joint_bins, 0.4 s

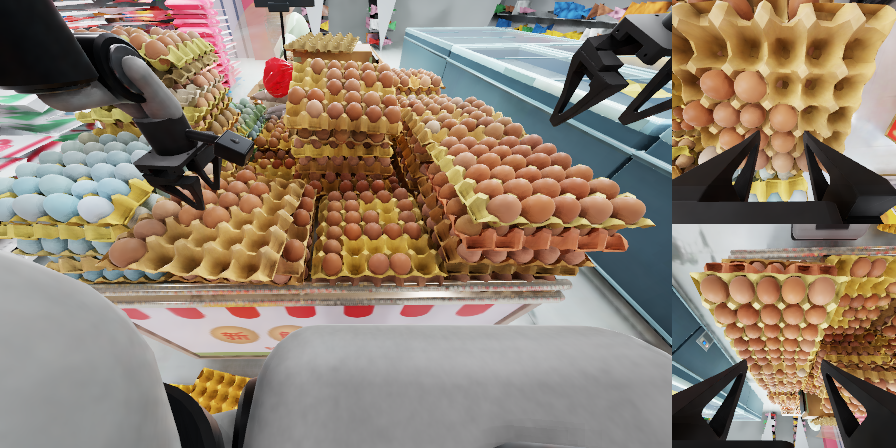R joints -54 106 -11 -121 15 -77 -84, 362 -280 380, 30 -2 -95, 0 100 -1, 89. L joints -83 99 -64 -132 9 20 -85, 358 295 253, 2 0 -100, -100 8 -2, 53. Torso joints 403. Base. Camera 64 60 487, 69 1 -73, 1 -100 -1

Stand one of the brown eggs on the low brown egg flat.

128 128 128 128 128 128 128 252 130 129 125 127 125 125 132 154 128 128 128 128
